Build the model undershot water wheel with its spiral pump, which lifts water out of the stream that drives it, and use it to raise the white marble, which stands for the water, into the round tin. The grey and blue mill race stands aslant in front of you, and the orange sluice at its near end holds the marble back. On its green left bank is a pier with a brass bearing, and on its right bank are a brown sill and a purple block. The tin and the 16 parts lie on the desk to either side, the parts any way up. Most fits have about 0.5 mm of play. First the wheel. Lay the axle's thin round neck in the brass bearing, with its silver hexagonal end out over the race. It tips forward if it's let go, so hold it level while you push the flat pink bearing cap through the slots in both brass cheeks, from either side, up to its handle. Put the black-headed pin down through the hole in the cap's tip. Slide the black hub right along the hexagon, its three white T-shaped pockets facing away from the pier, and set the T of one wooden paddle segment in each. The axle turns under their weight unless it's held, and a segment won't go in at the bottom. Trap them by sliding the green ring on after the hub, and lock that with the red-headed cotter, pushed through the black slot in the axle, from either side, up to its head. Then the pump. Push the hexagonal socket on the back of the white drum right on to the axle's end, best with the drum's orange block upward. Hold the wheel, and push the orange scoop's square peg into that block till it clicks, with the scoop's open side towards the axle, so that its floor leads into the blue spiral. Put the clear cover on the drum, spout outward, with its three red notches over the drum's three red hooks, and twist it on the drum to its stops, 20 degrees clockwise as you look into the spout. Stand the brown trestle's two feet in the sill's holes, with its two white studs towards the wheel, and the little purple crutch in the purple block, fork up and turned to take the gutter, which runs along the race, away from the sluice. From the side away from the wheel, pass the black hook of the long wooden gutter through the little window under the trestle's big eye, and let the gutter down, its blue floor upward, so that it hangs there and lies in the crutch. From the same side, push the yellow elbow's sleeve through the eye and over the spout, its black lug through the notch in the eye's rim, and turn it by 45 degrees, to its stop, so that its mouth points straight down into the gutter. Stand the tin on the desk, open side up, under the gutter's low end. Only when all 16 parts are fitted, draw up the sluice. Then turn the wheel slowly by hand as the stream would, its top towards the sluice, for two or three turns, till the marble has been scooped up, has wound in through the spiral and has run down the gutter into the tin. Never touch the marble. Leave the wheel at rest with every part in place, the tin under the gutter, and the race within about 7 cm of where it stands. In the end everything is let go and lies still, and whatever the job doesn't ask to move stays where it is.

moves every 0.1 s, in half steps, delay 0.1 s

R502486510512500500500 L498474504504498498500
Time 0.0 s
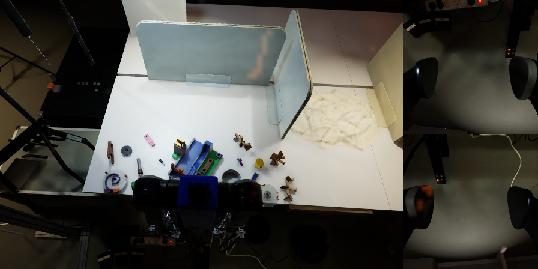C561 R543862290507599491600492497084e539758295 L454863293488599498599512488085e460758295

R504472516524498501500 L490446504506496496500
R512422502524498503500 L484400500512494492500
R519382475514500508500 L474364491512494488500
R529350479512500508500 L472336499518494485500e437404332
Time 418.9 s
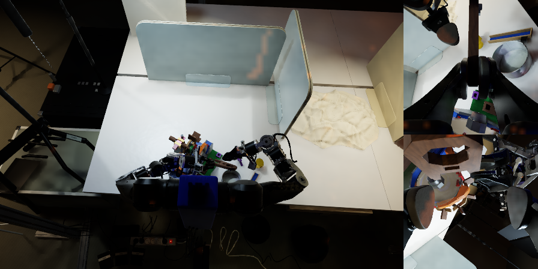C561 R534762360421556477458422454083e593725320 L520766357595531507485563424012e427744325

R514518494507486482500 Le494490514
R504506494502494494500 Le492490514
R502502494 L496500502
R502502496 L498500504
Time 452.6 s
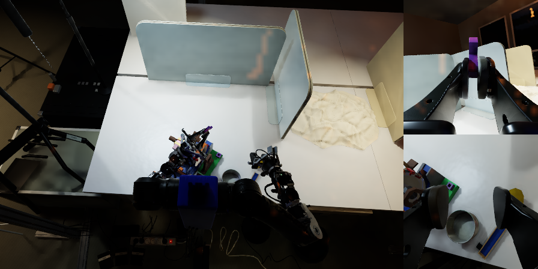C561 R567759366473555579595531510040e593723275 L511733383570443543562519424010e442753319

R460488491532468495484 L494516450529528529491
R454490487540462493500 L492518440533534535491
R447492484542460493500 L492520436535536539491
R447494484540462495500 L492518434537536539491
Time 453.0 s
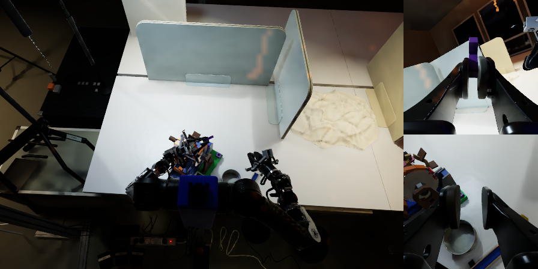C561 R559755365455535582589517541024e591725273 L512737371588455514537547420010e434749323

R448490488540460495500 L490516434539536537491
R450486492542460495500 L490516434537536537492
R450480494544460495500e505512528 L490514446531530531491
R448480494546460495500e513506538 L493508456525524525491
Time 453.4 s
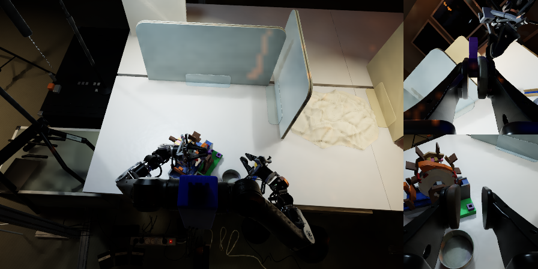C561 R549752361434514574574495567024e588729274 L511741358596479483504572430010e427743327

R448484492544458491500 L495502476514514514491
R450482494544458491500 L498498492504506504491
R450478496546458493500e516506560
R448478498546458493500e518502567
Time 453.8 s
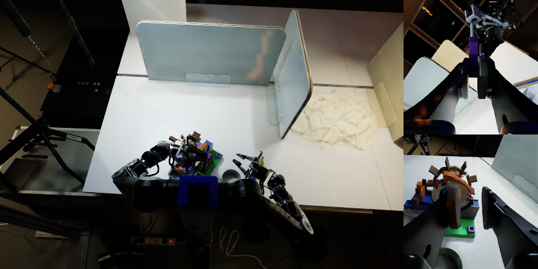C561 R540750359418501557554471579024e590731280 L510741355596486477496576435010e424740329

R450480496546456489500 Le492490508
R450476496548456491500 Le492490508
R450474498548458493500
R450476498548458493500
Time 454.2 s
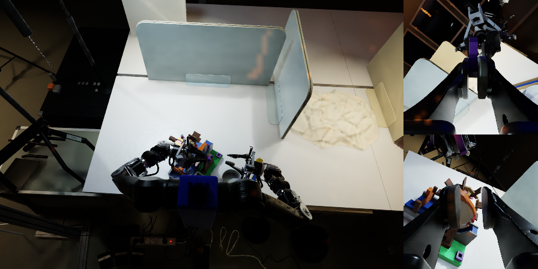C561 R531747356404495529526443578024e591732292 L510741355596486475495576435010e424739330

R456478499540466495500e496506564
R464480503532472497500e498502556
R480486501518484497500
R492492506508494500500
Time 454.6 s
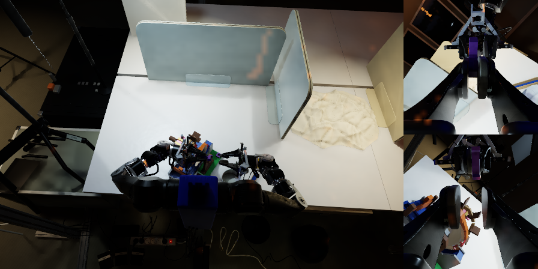C561 R523744355400495505507424564024e591733302 L510741355596486476495576435010e424739330

R496496502
R496498500
R496498500
R496498500
